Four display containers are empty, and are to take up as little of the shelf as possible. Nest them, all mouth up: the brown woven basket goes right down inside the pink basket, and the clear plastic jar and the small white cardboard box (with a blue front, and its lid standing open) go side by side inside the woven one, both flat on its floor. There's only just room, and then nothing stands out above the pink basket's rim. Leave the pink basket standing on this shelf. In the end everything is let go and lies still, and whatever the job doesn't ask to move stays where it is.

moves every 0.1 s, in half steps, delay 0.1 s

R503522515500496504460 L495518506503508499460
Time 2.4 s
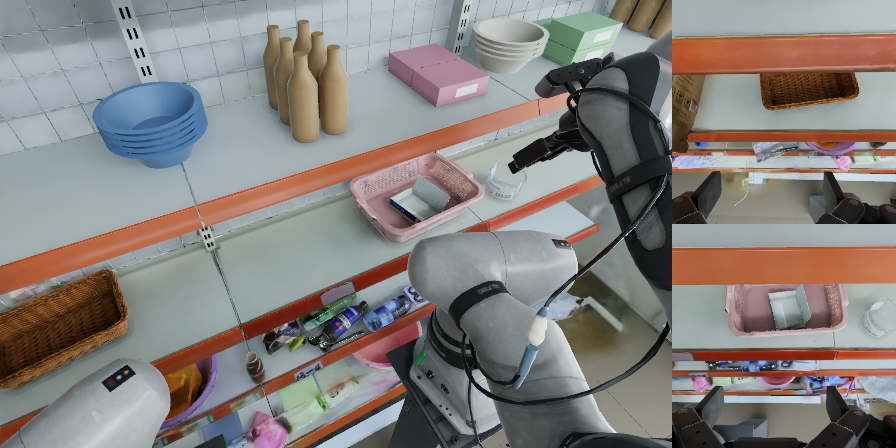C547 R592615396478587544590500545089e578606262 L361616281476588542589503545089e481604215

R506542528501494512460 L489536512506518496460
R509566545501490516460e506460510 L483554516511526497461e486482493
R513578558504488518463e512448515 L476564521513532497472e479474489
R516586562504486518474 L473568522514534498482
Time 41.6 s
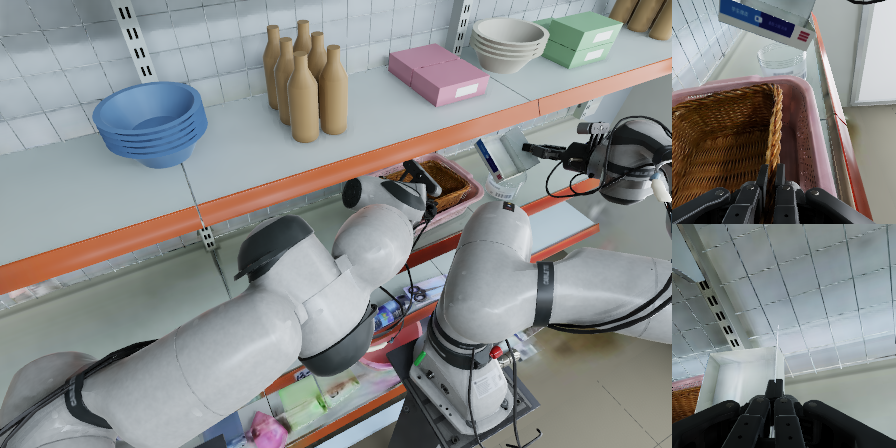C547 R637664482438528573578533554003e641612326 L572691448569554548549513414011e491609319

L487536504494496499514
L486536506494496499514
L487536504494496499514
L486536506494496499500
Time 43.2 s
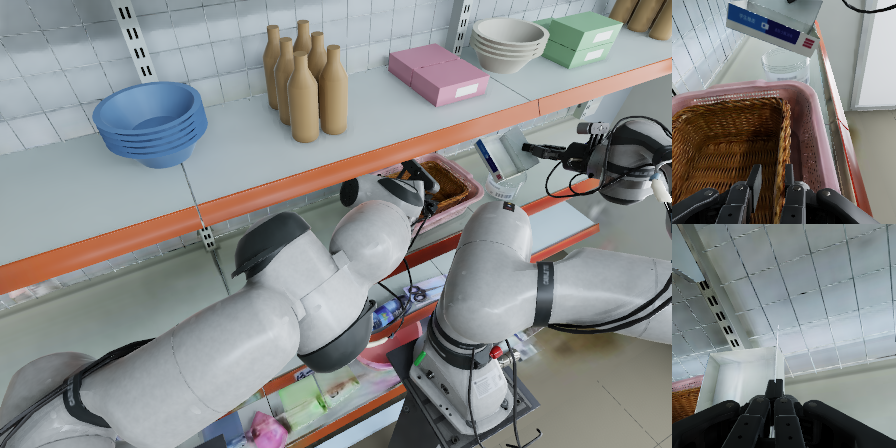C547 R636664482439528574579533553003e641611325 L571688449571552548550511414025e490607319

R472506488488530487497 L449478406493508474500
R468508484485532486497 L446494387492506476500
R476510481484524487497 L458504398493506483500
R472512479486524488497 L456508392492504489500e473406468
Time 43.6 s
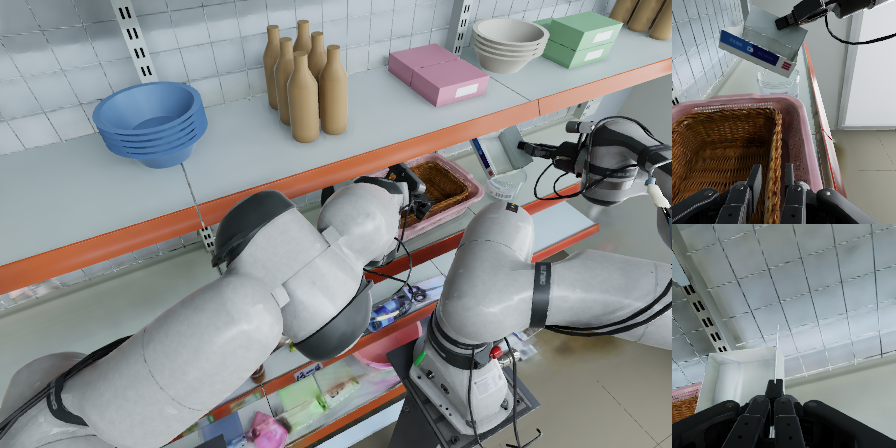C547 R633663483450531581586530541003e640609321 L566683442578544545548505412025e488595317

R471514478488528487497 L453510390492500494500
R464514477490534488497 L448510386493500496500
R468514479491526491497 L457506404493500496500
R460514477497524496497 L454504402494500499500
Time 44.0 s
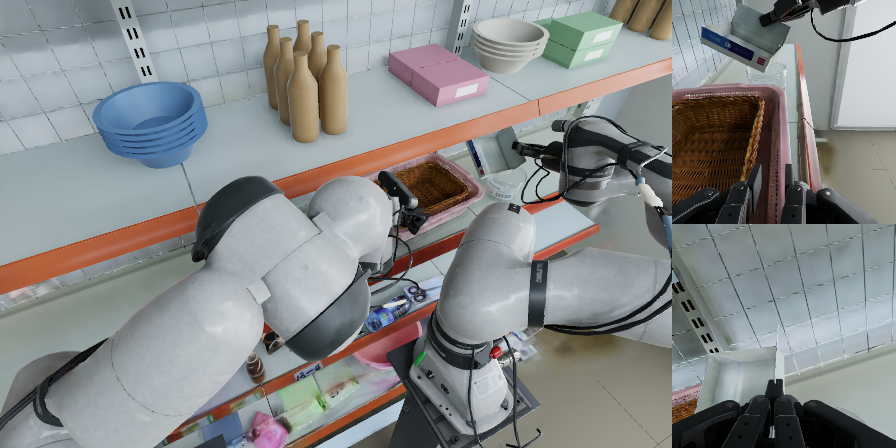C547 R628663482462535586592527529003e639604319 L561685431579543544547503412025e486586312

R460514477504524500497 L450504400492498503500
R456512480512528504497 L443506392491496504500
R463512484511522505497 L452504410492496503500
R457512487520518508497 L447500410492496507500
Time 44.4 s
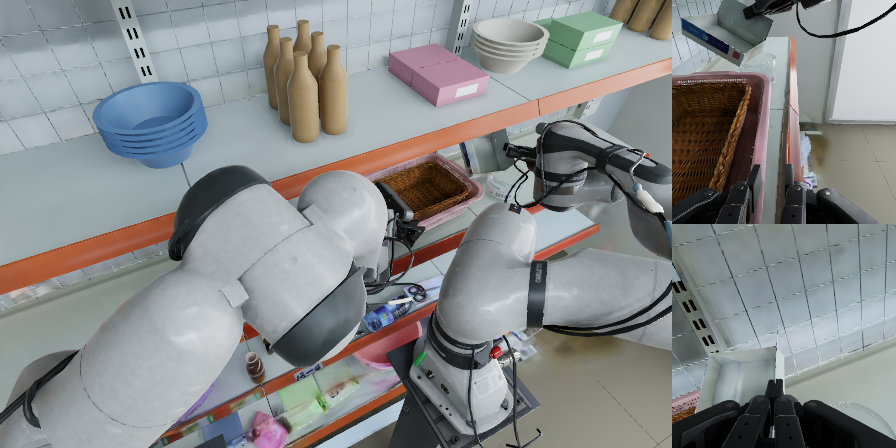C547 R620663479474533591595526518003e639607317 L556686418578546542548501412025e484577307

R454512488527514509497 L441500409493496510500
R449512490533514510497 L435500404491496513500
R431510490537508512497 L437496407491496513500e448428466
R417508491538502513497 L443494414491498513500e448434471
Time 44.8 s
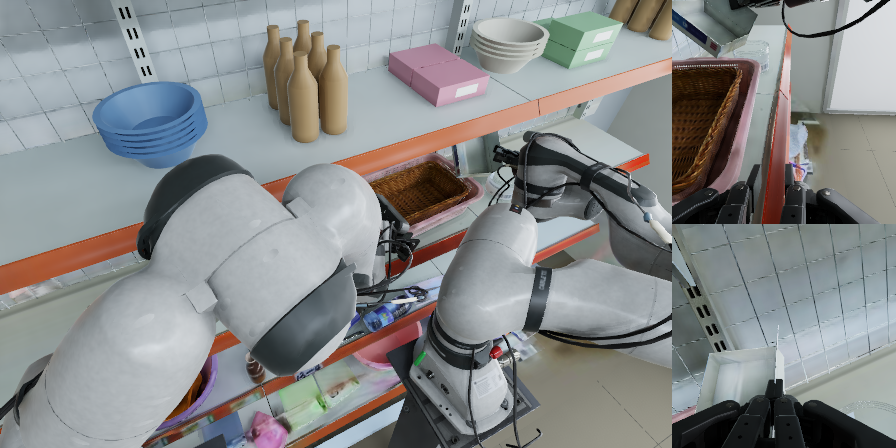C547 R613664478476522595594528517003e639622315 L550686408574552542549501413025e481570302

R412504493538498513497 L449492424492498512500
R412504493527490509497 L461494444494500508500
R413508494514482507497 L472496459495502504500
R418510494504476505497 L480500469
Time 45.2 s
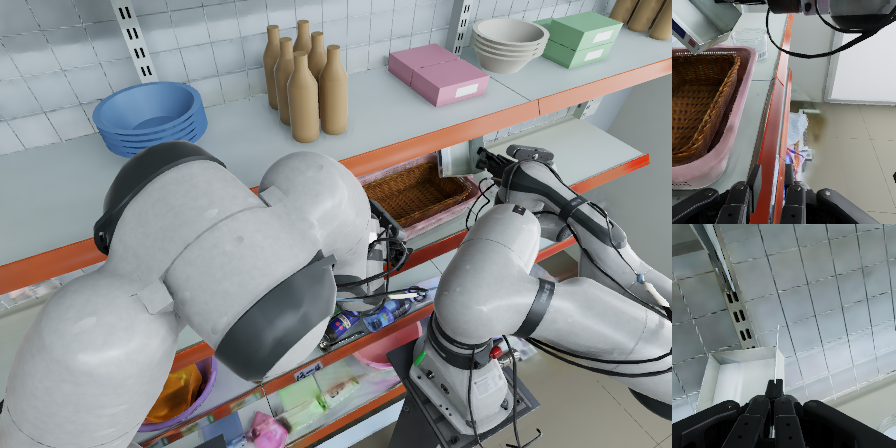C547 R600663477471507596592529526003e636639311 L545685401572555542550500414025e477564299

R438514493497478501497 L482504477
R451522491490478497497 L486506479
R455526491487478495497 L487506482
R460528491483478494497 L489504483
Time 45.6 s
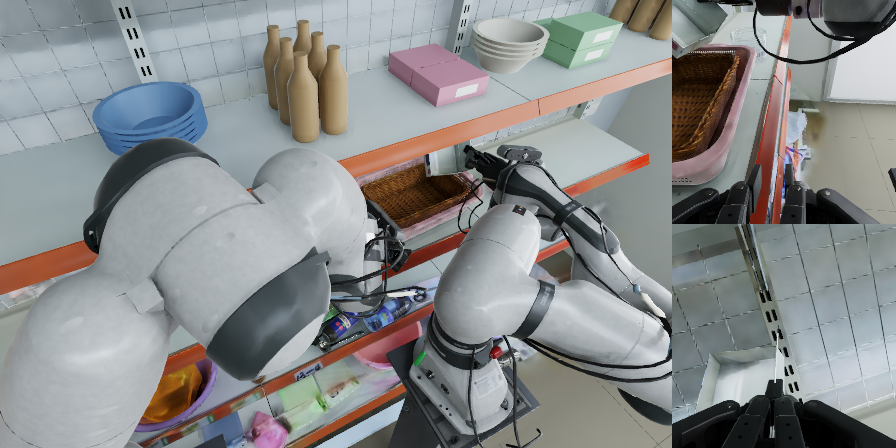C547 R592661476462505592589529535003e636641312 L545685400572555542550500414025e476563299

R464534491481480493497 L489504483
R466536492480480492497 L489504483
R472538493481486493497 L489504483
R474538493481486493497 L489504483
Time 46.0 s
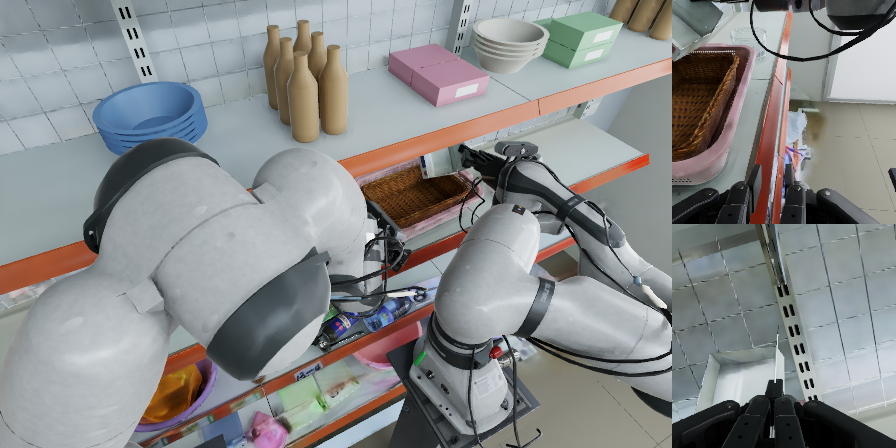C547 R588661476455510589587527541003e637636312 L544685400572556542550500413025e476563299

R474538493479484494497 L489502486
R472538493479482494497 L492500489
R480536494480486494497 L496498495
R488538496482490495497
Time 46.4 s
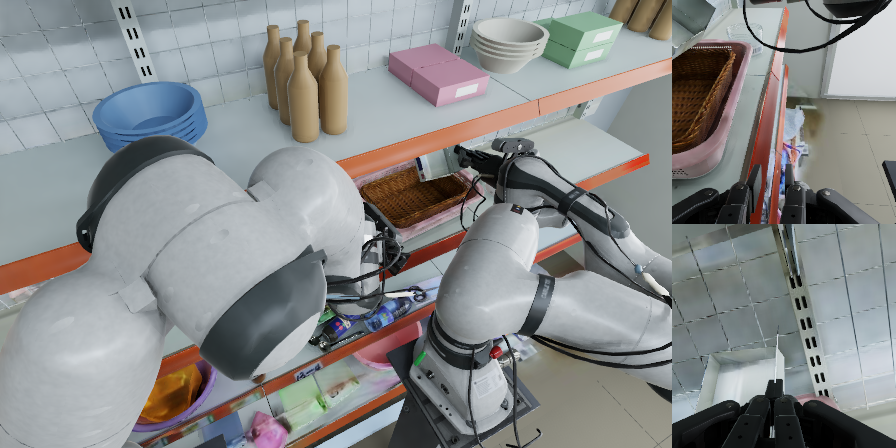C547 R585661475451514586585527544003e638631314 L544685398572557541549500413025e475562299

R495536497486494497497
R496536498487496498497 L498502504
R497534501489496499497 L497502505
R497532501489496499497 L498502504
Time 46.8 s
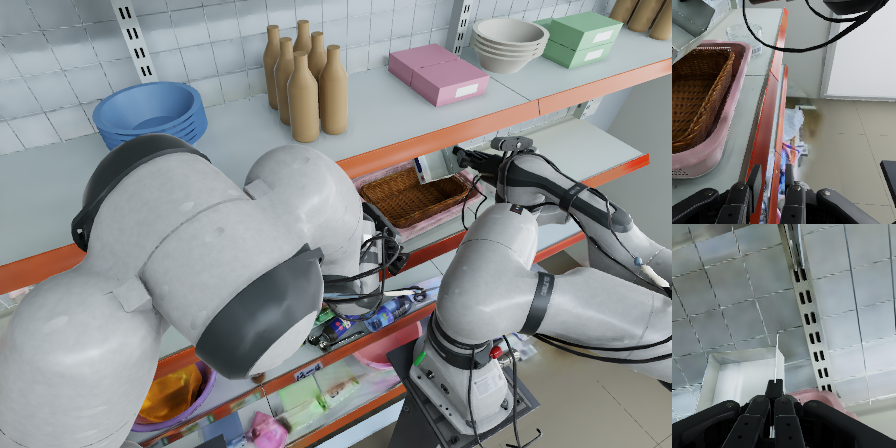C547 R585662475450516585585527545003e639627314 L543685398572557541549500413025e474562299

R497532501489496499497 L498502504
R497532501489498499497
R497532501489498499497
R497532501489498499497
R497530501489498499497
R497530501489498499497
R499528502492498498497e504488513
R501524503494498499497e503492511
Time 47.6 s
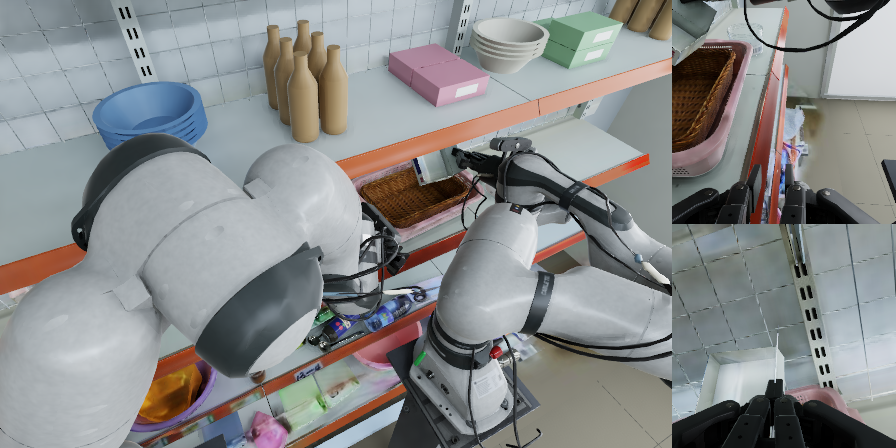C547 R584663474449518584585528545003e639626315 L543685398572557541549500413025e474562299

R504522502494498499497
R502524501494498499497
R500524500494498499497
R500522500494498499497
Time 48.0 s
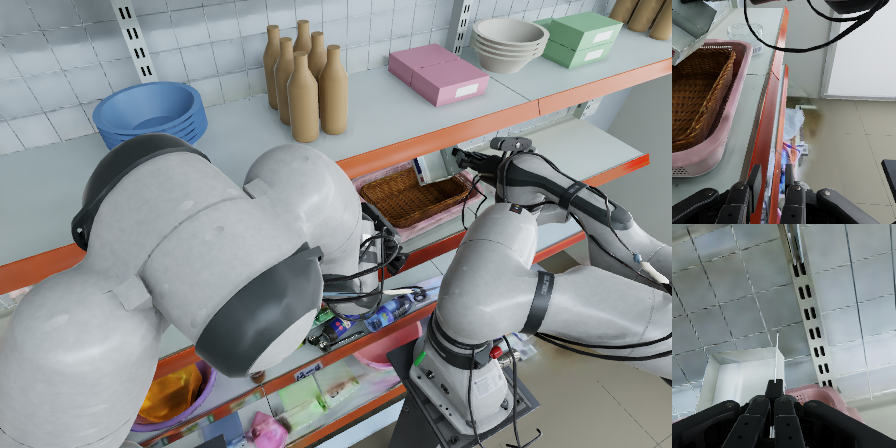C547 R584663475449518584585528545003e639626315 L543685398572557541549500413025e474562299

R500522500495498497497
R500522500
R500522500
R499522502
R499522502
R499520502
R500520500
R500518500
R500518500
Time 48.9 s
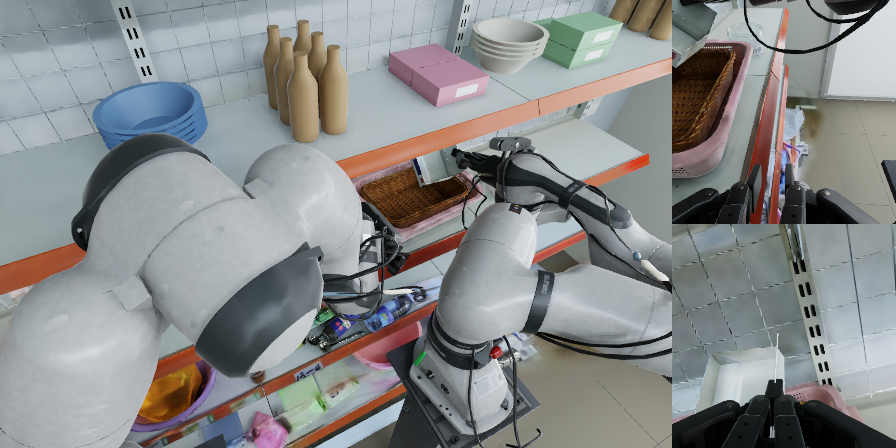C547 R584663475449519584585528545003e640625316 L543685398572557541549500413025e474562299

R500518500
R499532502490496497497
R497546505483492494497
R497560510476488490497
R497570514472486485497
R497576514468484484497
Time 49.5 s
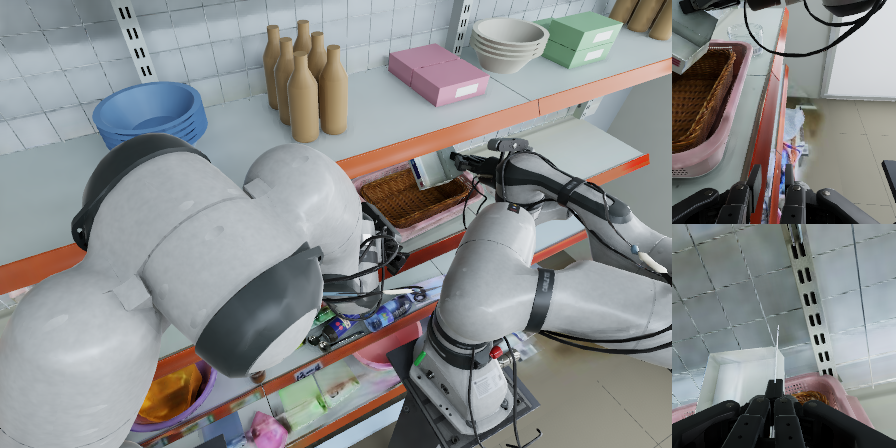C547 R583669476446526580584529547003e641620320 L543685398572557541549500413025e474562299

R499576515465484480497
R500576513465484480497
R503576513465484480497
R504572509467486481497
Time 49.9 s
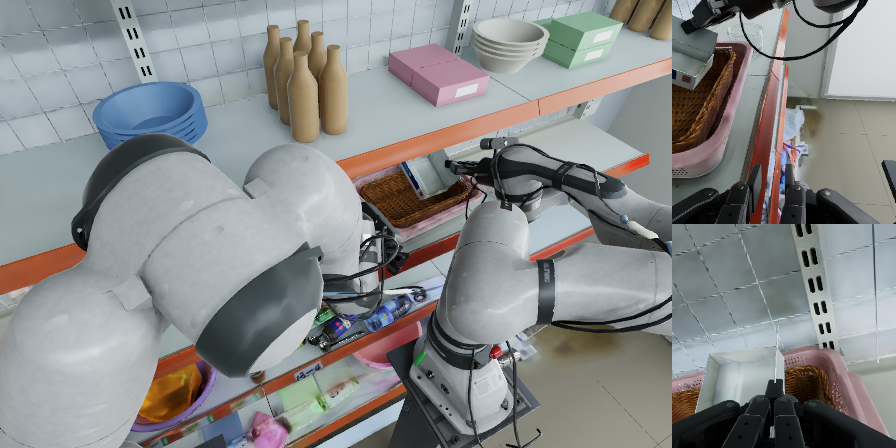C547 R582678478442541571582529549003e642609331 L543685398572557541549500413025e474562299

R508568506469488482497
R510550503477492488497
R511540501480496490497
R512534499484498492497
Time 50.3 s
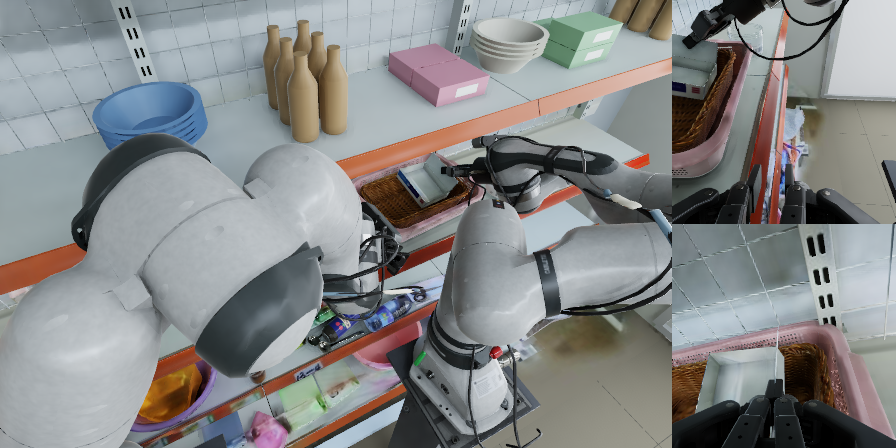C547 R581685480442551563581530551003e641601340 L543685398572557541549500413025e474562299

R511534497484500492497
R510536498484500492497
R508528497488500494497
R509528500486500493497
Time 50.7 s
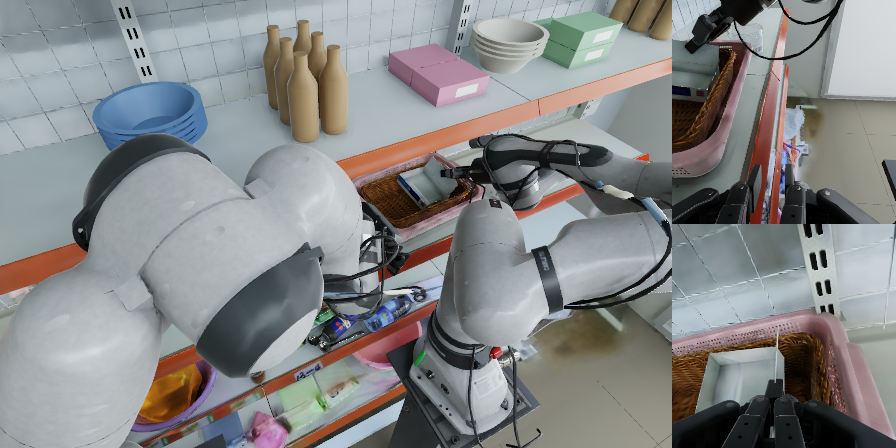C547 R581688480443557559582530550003e639596345 L543685398572557541549500413025e474562299

R509528500486502493497
R510526498488502494497
R510526498488502494497
R509526500486502493497
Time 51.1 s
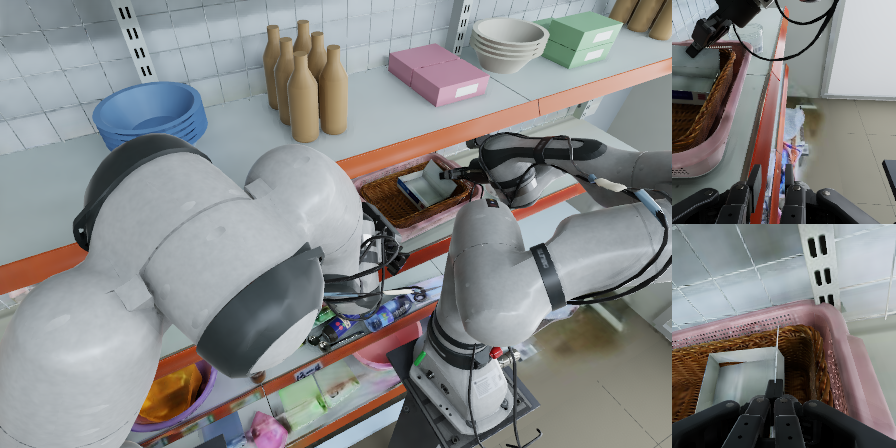C547 R581690480444561557582530549003e638593348 L543685398572557541549500413025e474562299

R512524499489502495497
R511518501491502495497
R512514499493502496497
R512512499495502497497
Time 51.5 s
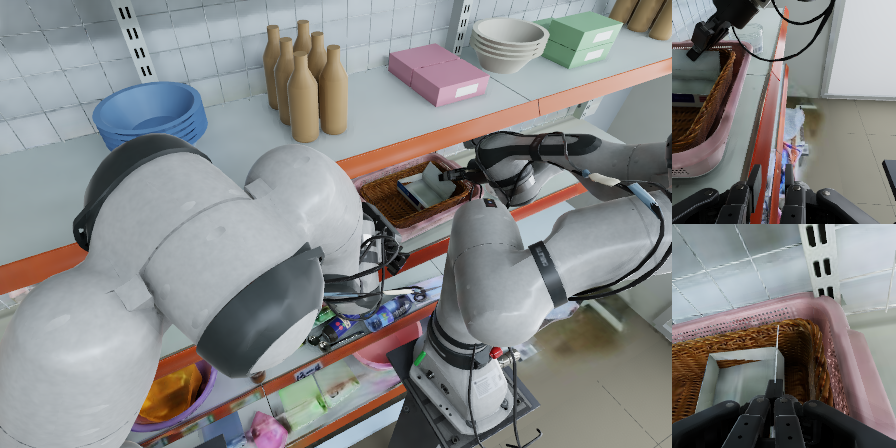C547 R581692480445563555583530548003e637591350 L543685398572557541549500413025e474562299

R512512499
R510512498
R510510498
R509510500
R509510500
R509510500
R509510500
R509510500
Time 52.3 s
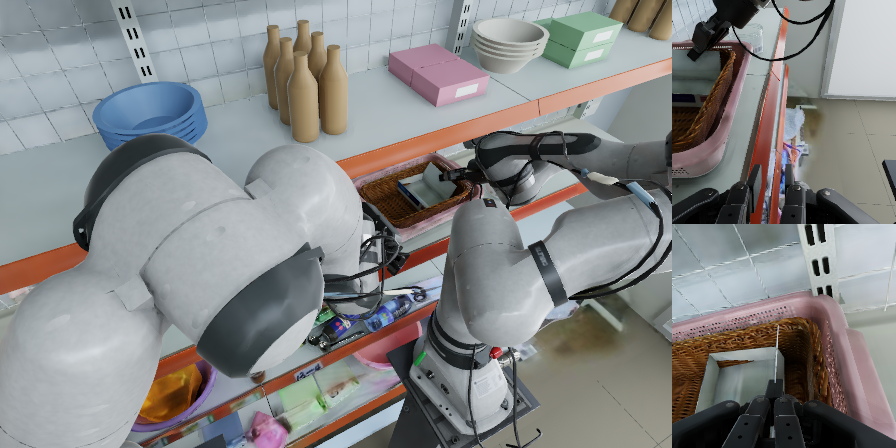C547 R581692480446564555583530548003e636590351 L543685398572557541549500413025e474562299

R507508499
R505506498
R503504499
hold
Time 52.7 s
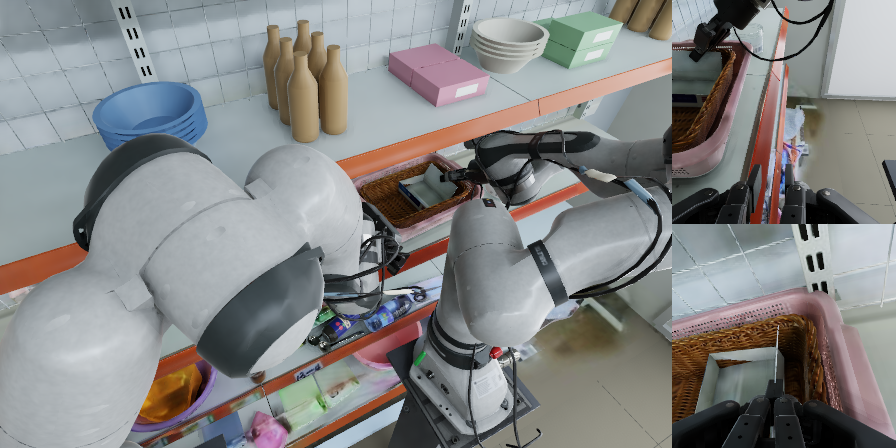C547 R582693480446565554583530547003e636589352 L543685398572557541549500413025e474562299

hold
hold
hold
R501502498500500500514
R501500498500500500511
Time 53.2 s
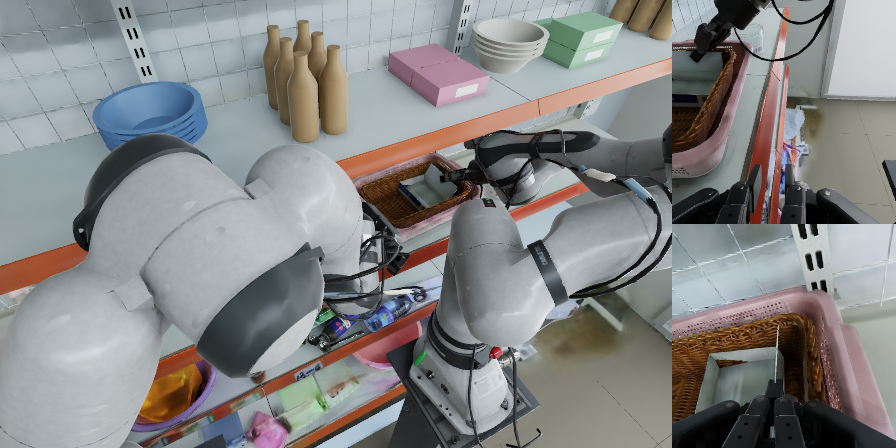C547 R582693480447565554583530546005e636589352 L543685398572557541549500413025e474562299

R500500500500500500509
hold
hold
hold
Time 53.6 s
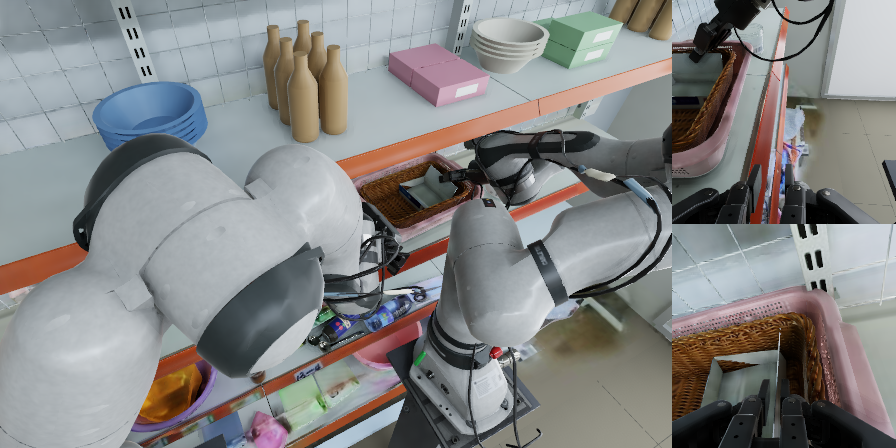C547 R582693480447565554583530546014e636589352 L543685398572557541549500413025e474562299

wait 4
R504486502507502504500
R505474503514504507500
R510458507521506511500
R511444510529508517500
R516434513536510518500
R522426514541510521500
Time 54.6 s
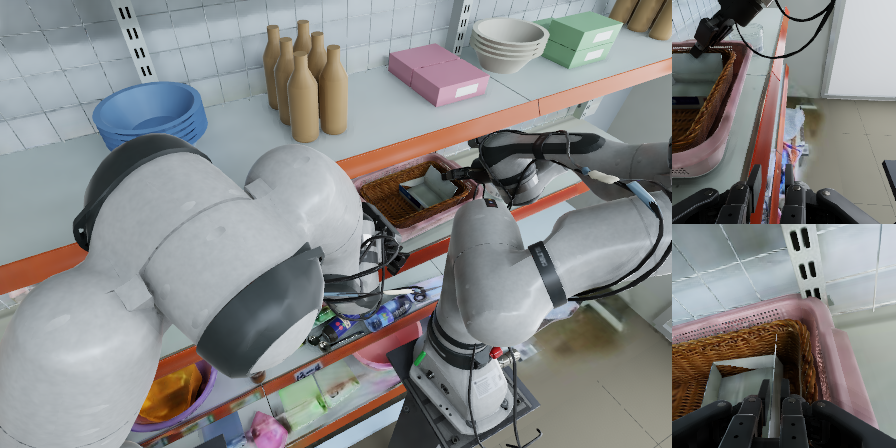C547 R585690480446561558584530546014e638592347 L543685398572557541549500413025e474562299

R544426520541510516500
R563428526541508512500
R573432528538506508500
R582444529532502503500
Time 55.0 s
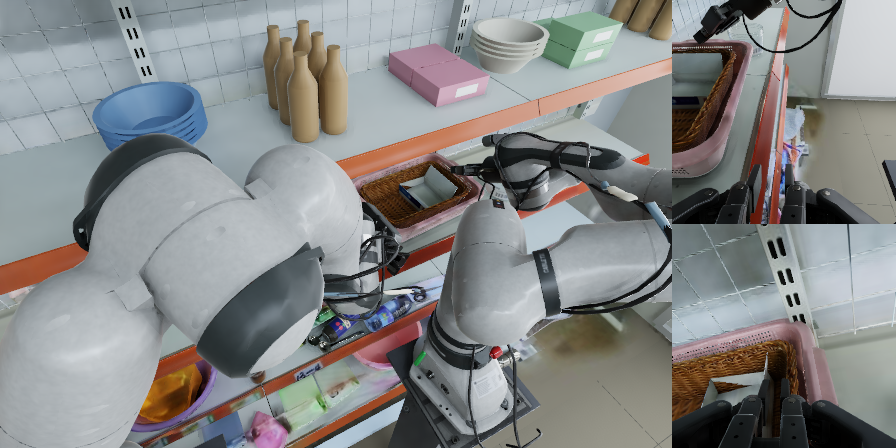C547 R593683482446550568584528546014e641600338 L543685398572557541549500413025e474562299

R588454529526498498500
R593464530523496494500
R571470523519496494500
R572478521515496492500
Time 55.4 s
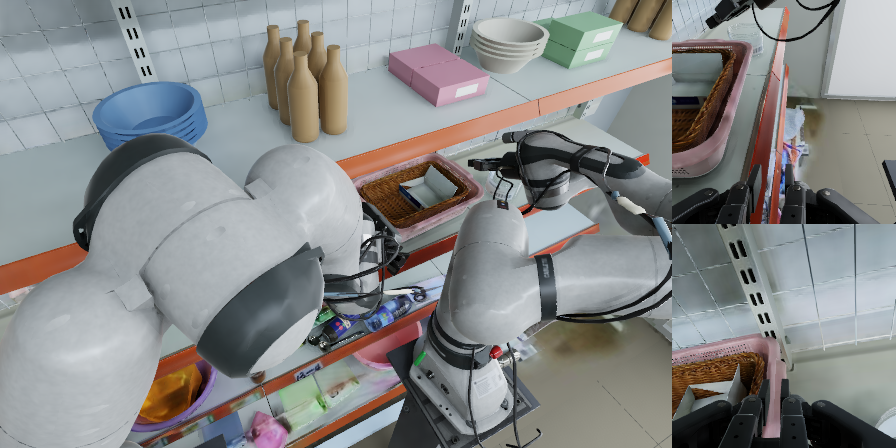C547 R606680485447547571585523548014e641605333 L543685398572557541549500413025e474562299

R576484519512496490500
R587488518511494488500
R571490516510496489500
R575496516509494487500
